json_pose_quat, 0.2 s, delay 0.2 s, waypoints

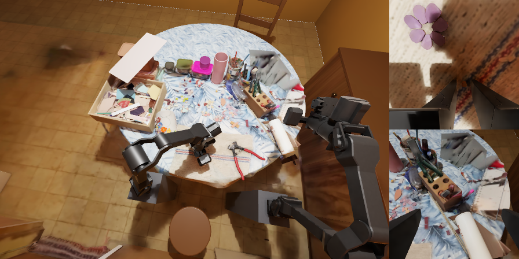R 354 -296 290, 77 5 -64, 4 -100 -3, 86. L 213 88 16, -1 2 -100, -83 -56 -1, 15. Camera -7 71 815, 39 6 -92, 16 -99 1
{"right": {"position": [0.354, -0.296, 0.290], "rotation": [0.020, -0.905, -0.012, -0.426], "gripper": 0.086}, "left": {"position": [0.213, 0.088, 0.016], "rotation": [0.009, -0.884, 0.467, 0.009], "gripper": 0.015}}

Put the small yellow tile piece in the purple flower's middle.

{"left": {"position": [0.213, 0.089, 0.012], "rotation": [0.009, -0.884, 0.467, 0.010]}}
